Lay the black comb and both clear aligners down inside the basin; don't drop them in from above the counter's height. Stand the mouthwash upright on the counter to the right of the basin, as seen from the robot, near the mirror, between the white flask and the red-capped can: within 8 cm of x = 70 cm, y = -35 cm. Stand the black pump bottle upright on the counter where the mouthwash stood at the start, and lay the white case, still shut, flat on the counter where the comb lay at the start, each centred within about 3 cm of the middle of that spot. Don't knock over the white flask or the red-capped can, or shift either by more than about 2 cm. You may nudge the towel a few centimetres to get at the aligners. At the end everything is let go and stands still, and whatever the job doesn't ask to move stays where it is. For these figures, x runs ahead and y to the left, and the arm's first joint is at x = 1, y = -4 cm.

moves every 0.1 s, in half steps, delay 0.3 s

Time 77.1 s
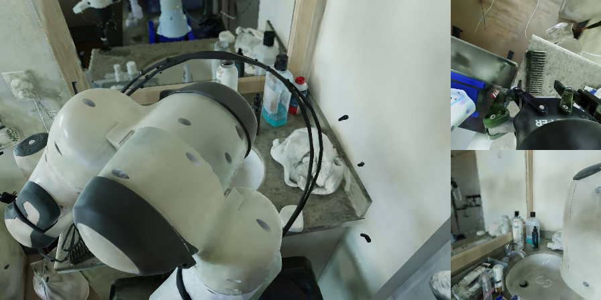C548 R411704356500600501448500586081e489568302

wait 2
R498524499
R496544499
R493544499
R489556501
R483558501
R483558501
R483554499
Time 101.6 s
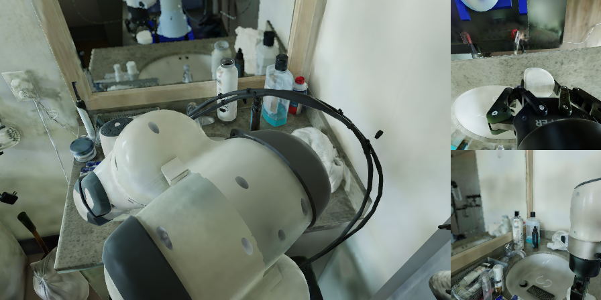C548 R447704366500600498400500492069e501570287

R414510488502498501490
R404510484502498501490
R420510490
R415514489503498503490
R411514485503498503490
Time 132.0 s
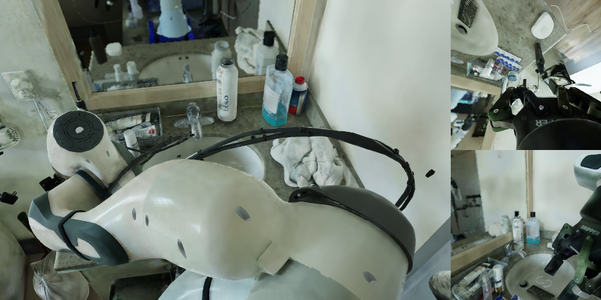C548 R409660370457582537434500425060e522578273

hold
hold
hold
hold
hold
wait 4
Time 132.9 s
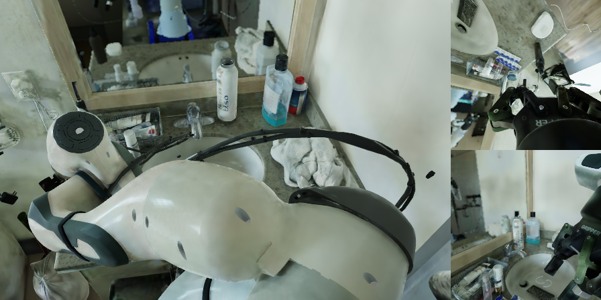C548 R409660370457582538434500425060e522578272

done
